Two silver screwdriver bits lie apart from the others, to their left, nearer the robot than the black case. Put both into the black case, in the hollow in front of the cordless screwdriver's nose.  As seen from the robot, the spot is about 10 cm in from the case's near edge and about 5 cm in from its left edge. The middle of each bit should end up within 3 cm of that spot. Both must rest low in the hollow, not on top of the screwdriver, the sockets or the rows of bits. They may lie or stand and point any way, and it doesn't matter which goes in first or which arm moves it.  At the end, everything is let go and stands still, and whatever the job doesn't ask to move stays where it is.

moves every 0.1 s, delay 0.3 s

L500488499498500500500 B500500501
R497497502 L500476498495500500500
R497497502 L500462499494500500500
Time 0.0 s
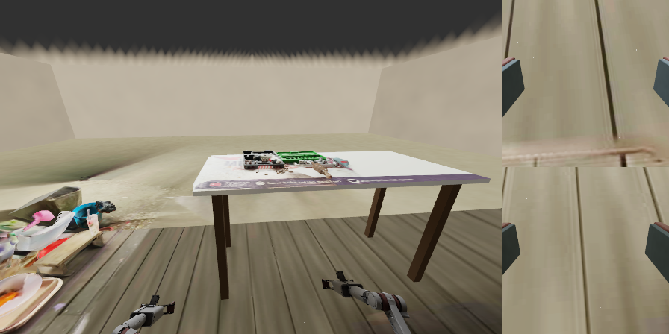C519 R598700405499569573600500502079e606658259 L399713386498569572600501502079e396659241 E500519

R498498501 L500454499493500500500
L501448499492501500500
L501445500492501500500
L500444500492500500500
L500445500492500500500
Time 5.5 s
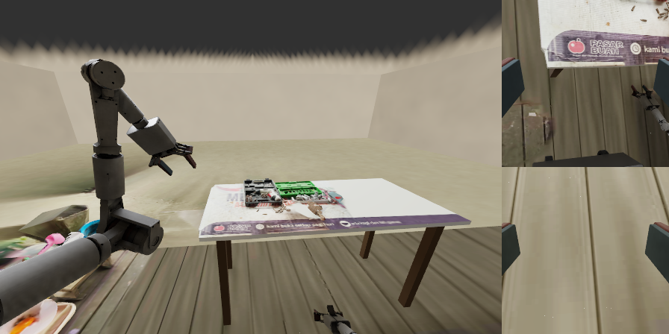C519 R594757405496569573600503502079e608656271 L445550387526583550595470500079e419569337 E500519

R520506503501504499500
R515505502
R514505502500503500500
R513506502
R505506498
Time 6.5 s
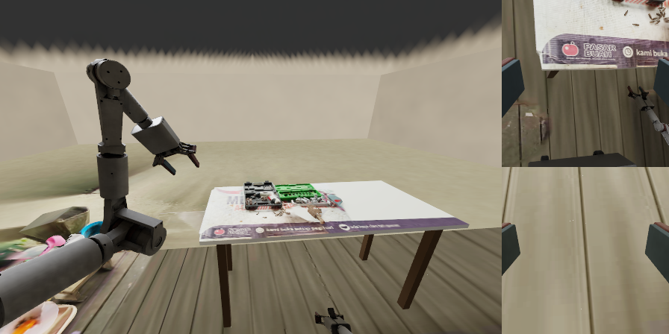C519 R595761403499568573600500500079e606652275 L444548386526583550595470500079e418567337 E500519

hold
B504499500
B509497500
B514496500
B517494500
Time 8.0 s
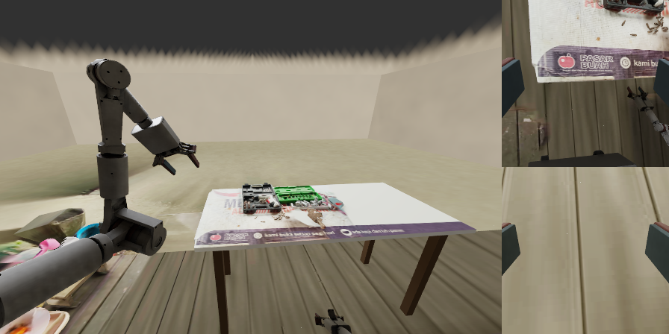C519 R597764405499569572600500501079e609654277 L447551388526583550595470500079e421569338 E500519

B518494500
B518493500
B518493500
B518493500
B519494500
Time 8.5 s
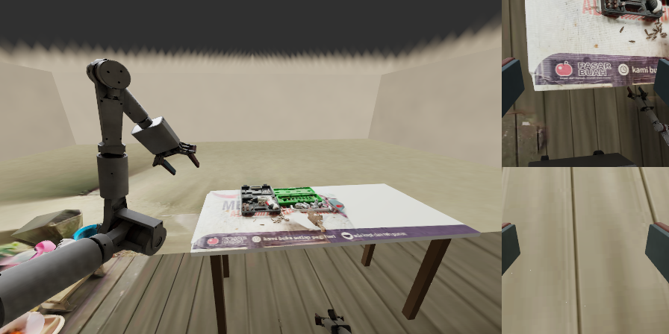C519 R598766403500569572600500500079e608655275 L447552388527583550595470499079e421571338 E500519

B519494500
B519494500
B518494500
B518493500
B518493500
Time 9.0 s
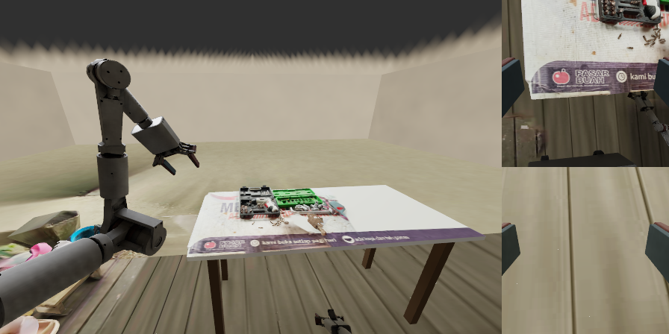C519 R597764407498569572600500502079e612654279 L447551388525583550595470502079e422569337 E500519

B518493500
B518494500
B518494500
B518494500
B519494500
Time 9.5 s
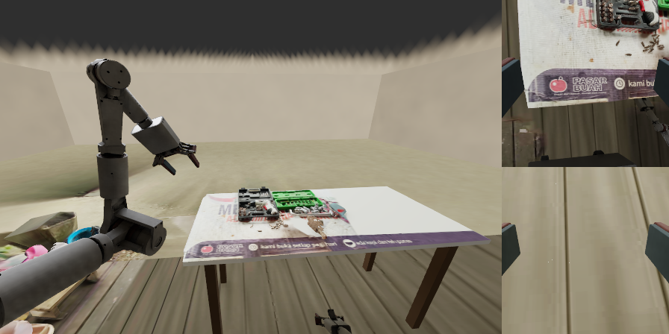C519 R598772403499569572600500501079e609662276 L447559387526583550595470500079e421577337 E500519

B519493500
B519493500
B518493500
B518494500
B518494500
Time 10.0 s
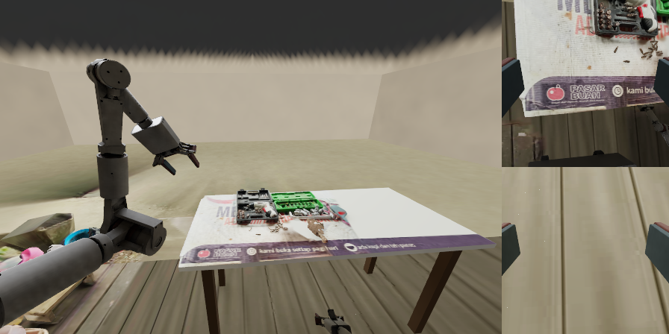C519 R593761405499569572600500501079e605651277 L443548388526583550595470500079e417567338 E500519

B518494500
B518494500
B518494500
B518494500
B518493500
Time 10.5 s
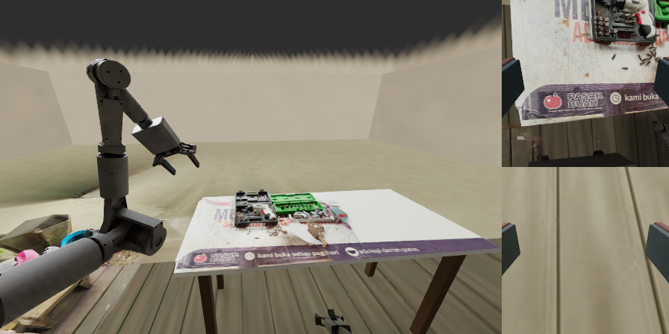C519 R597764405499569572600500502079e610654277 L447551387526583550595470501079e421569337 E500519

B519493500
B519493500
B519494500
B518494500
B518494500
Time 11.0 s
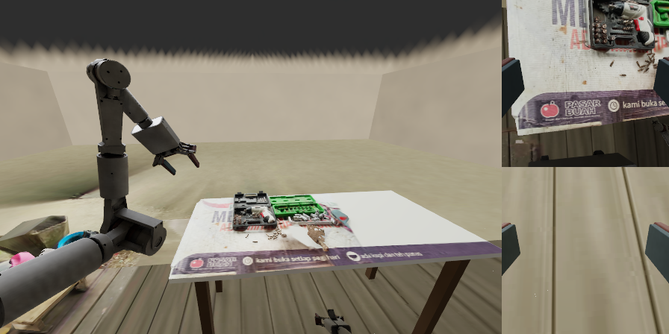C519 R597764405499569572600500501079e610654277 L447551387526583550595470500079e421569337 E500519

B518494500
B518493500
B518493500
B518493500
B518494500
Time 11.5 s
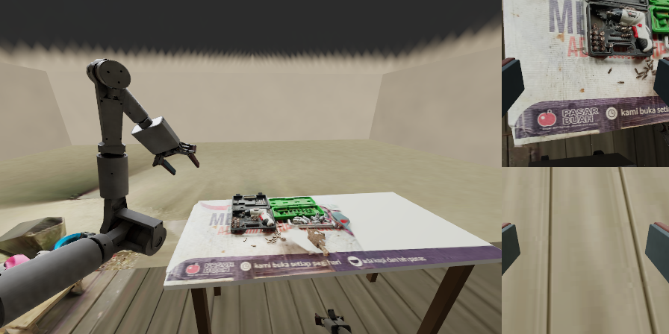C520 R594770403499569572600500501079e606660276 L444557386526583550595470500079e418575336 E500519

B519494500
B519494500
B519494500
B518494500
B518493500
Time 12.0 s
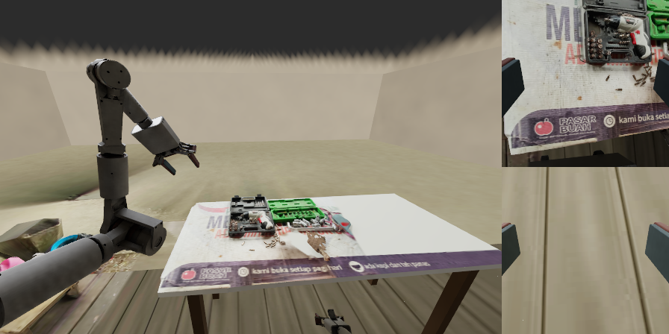C519 R596765407500569572600500500079e607655280 L446551393527583550595470499079e419570343 E500519

B518493500
B518493500
B514495500
B509497500
hold
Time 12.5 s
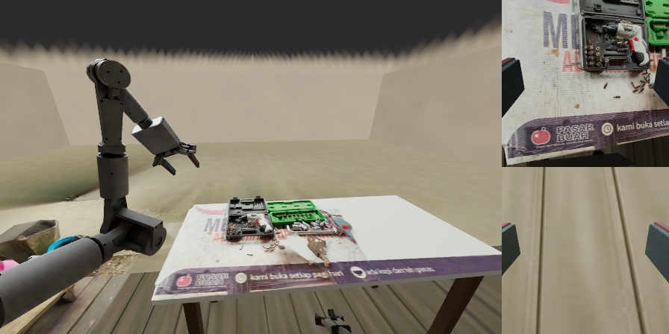C519 R597765404499569572600500501079e609655277 L447552388526583550595470500079e421570337 E500519

hold
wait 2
L504501502500502501500e499501500
L513507507502505504500e495503501
L524516513503508508500e491508501
L534529516502511511500e488511501
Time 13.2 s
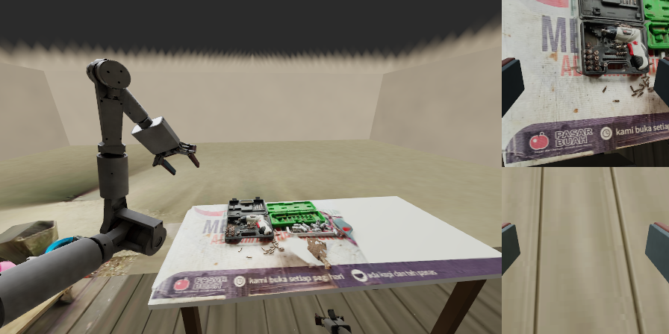C519 R597767405498569572600500502079e611657277 L447554386526583550595470501079e421573335 E500519

L542543516501514512500e485514501
L547559513499517513500e483516500
L547574507497518513500e482517500
L543585500494517512500e482518499
L536590493493515510500e484517498
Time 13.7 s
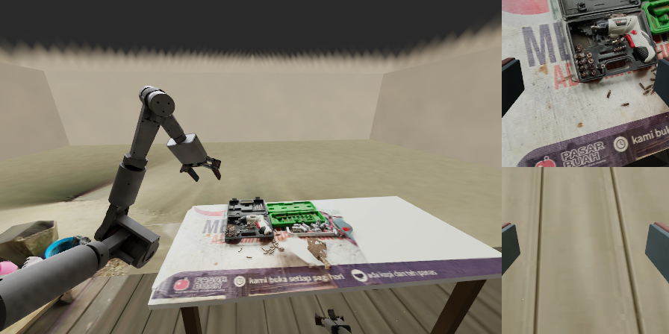C519 R597767405498569572600500502079e611657277 L466569393522585548597487479079e416578336 E500519

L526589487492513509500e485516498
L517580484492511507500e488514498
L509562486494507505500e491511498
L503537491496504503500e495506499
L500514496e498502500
